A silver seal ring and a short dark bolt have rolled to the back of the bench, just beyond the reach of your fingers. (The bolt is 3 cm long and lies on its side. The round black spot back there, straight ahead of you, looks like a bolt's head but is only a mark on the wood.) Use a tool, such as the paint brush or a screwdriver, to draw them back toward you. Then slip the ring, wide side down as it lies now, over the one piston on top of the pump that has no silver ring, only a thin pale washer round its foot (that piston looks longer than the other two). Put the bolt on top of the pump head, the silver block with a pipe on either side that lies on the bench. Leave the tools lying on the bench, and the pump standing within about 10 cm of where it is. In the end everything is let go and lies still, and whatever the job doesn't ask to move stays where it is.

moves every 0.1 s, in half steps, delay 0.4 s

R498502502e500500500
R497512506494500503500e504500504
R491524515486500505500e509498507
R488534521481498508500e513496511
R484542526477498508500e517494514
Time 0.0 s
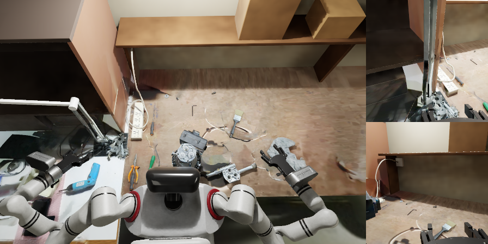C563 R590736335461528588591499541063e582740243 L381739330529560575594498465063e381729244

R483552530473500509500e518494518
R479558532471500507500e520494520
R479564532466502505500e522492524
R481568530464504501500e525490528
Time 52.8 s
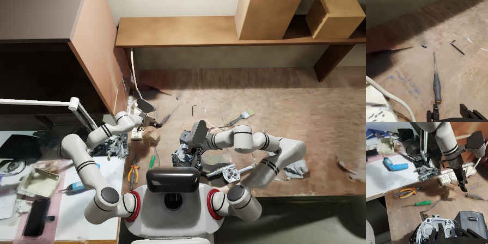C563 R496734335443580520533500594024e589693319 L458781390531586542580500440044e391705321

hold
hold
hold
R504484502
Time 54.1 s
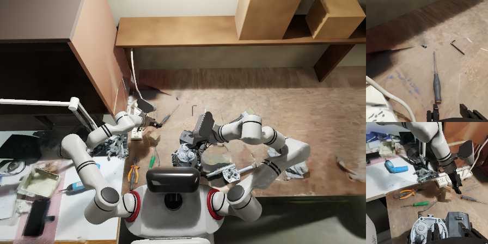C563 R502722339443580519532500595042e590688317 L458781390531586542580500440044e391705321

hold
hold
hold
hold
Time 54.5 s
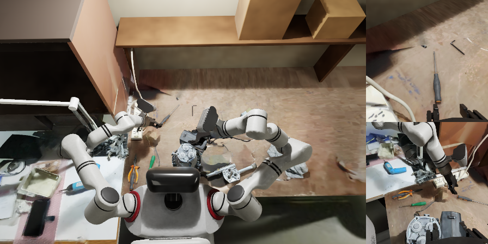C563 R504719341443580519532500595044e591686317 L458781389531586542580500440044e391705321

hold
hold
hold
hold
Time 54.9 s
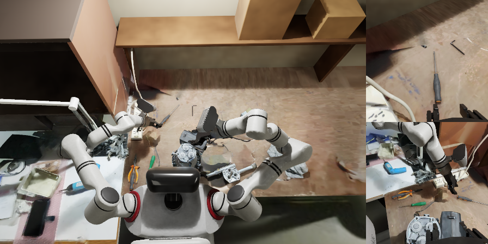C563 R504719341443580519532500595044e591686317 L458781389531586542580500440044e391705321

hold
hold
hold
hold
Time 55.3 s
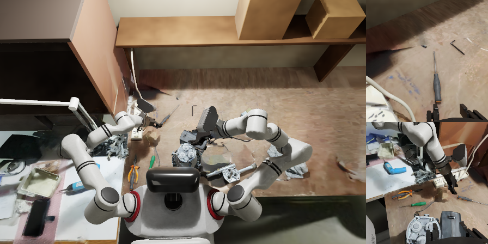C563 R504719341443580519532500595044e591686317 L458781389531586542580500440044e391705321

done
